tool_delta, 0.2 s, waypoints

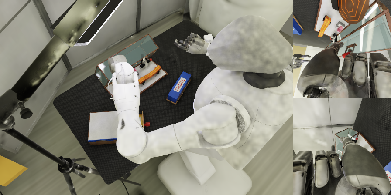R 184 809 867, -69 11 71, 61 62 49, 34, tips -42 -76 200, -38 -116 199, -18 -77 99, 1 -78 93, 19 -85 82. L -131 837 707, -5 91 42, -61 -36 70, 28, tips -47 79 196, -45 116 197, -21 74 101, -1 77 95, 18 83 84. Camera 1043, 0 86 52, 100 0 0

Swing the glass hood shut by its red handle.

R500500500500500500501t500500500i501502500 L501474500501500499502t500501500r500500500
